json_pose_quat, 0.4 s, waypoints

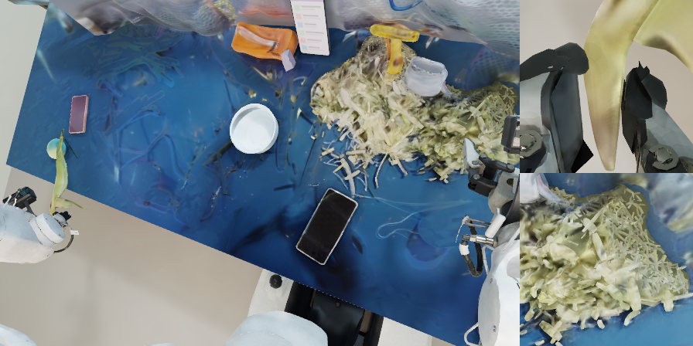R 463 -245 240, 82 11 -56, 14 -99 0, 120. L 40 772 115, -5 72 -69, 76 -43 -50, 15. Camera 333 -126 775, 0 41 -91, 26 -88 -40
{"right": {"position": [0.463, -0.245, 0.240], "rotation": [0.031, -0.880, -0.063, -0.470], "gripper": 0.120}, "left": {"position": [0.040, 0.772, 0.115], "rotation": [0.365, -0.833, -0.392, -0.140], "gripper": 0.015}}

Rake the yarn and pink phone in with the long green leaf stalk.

{"left": {"position": [0.016, 0.833, 0.117], "rotation": [0.398, -0.831, -0.362, -0.140], "gripper": 0.000}}
